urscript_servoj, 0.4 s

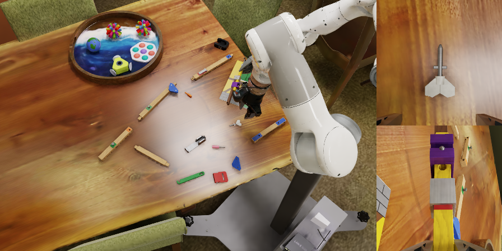R joints 2 -38 -57 -78 -22 -37 -44, 459 -112 102, 30 91 -31, 29 22 93, 12. L joints -41 -97 54 -108 106 -28 28, 328 24 84, 9 15 -98, 87 -49 1, 46. Camera -33 693 1204, 36 -36 -86, -71 -70 0
servoj([0.0352, -0.6666, -1.0025, -1.3682, -0.3841, -0.6476, -0.7728]) # right
rq_move(218) # right
servoj([-0.7157, -1.6899, 0.9412, -1.8891, 1.8448, -0.4934, 0.4974]) # left
rq_move(112) # left

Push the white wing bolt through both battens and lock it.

rq_move(255) # right
servoj([-0.6417, -1.7081, 0.9744, -1.8587, 1.8533, -0.4916, 0.4500]) # left
rq_move(111) # left
